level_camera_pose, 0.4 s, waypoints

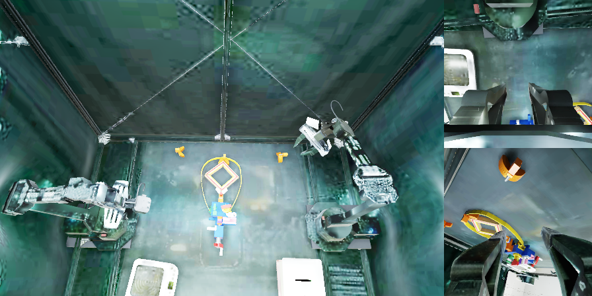R 360 1070 529, -49 86 -10, 65 29 -70, 36. L -314 954 230, 9 100 1, 8 -2 100, 26. Camera 1231, 2 90 44, 100 -2 0
R590768382451586490565529430036 L421738307509600501508498600026

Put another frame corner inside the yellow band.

R593776386444582489540515410038 L422738307508600501508498600026
